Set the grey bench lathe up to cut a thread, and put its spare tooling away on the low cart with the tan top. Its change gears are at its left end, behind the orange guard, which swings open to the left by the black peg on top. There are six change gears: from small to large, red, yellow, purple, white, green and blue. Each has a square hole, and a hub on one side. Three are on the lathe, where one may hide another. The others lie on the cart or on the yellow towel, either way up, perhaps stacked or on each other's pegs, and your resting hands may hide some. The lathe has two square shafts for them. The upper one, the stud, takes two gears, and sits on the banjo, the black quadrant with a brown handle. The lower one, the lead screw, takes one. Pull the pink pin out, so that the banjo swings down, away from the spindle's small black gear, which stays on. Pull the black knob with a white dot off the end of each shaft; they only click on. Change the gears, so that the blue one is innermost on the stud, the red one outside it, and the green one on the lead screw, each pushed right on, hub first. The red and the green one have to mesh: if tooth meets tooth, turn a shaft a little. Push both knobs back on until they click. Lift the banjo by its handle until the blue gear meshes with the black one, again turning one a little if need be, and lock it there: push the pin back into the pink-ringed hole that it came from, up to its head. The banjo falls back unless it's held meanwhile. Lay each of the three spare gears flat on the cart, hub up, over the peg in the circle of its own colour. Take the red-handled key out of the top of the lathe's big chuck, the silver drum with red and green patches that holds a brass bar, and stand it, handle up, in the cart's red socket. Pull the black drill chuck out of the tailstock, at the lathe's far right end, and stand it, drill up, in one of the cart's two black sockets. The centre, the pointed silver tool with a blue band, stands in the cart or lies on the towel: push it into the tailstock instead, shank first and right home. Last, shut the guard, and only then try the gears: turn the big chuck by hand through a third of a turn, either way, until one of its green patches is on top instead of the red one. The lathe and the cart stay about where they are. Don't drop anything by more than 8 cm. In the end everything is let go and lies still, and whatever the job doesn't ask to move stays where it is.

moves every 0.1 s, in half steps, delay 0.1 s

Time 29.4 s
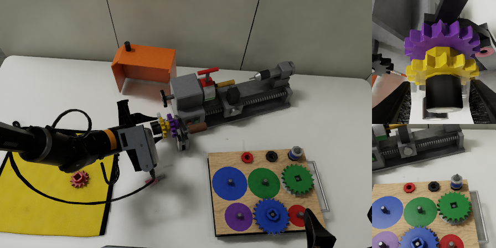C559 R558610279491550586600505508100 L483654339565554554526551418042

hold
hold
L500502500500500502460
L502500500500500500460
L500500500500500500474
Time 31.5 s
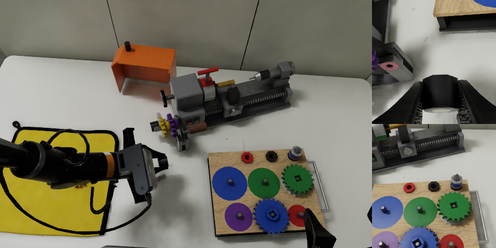C559 R558610279491550586600505508100 L490658316575560529522518404024

L565574447464504502490
L534566466478502503490
L515554483488500501490
L504536496
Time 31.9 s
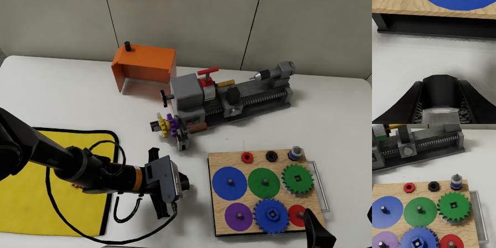C559 R558610279491550586600505508100 L500670307575564515520500402024

L502524502
L502510502
L500504502
hold
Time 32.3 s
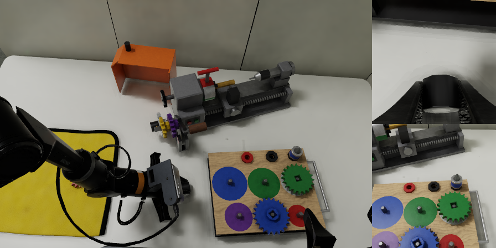C559 R558610279491550586600505508100 L501674307575564514520498402024

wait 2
L500500500
hold
L500500500500500500519
L500500498500500500519
L500500498500500500515
